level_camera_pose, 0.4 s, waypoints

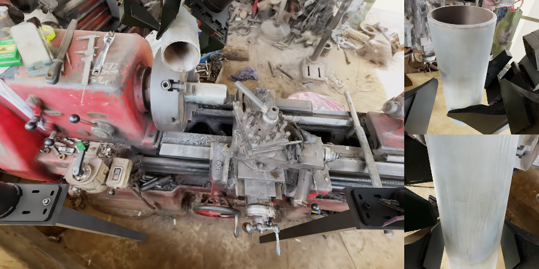R -46 226 345, -62 73 30, 77 63 5, 66. L -65 194 405, 76 62 20, 62 -78 7, 84. Camera 412, 0 85 52, 100 0 0
R489557336438573530577563505066 L484549351576562520562422507084

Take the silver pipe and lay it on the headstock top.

R488552336430566528570571508025 L491555353576561525561421506087
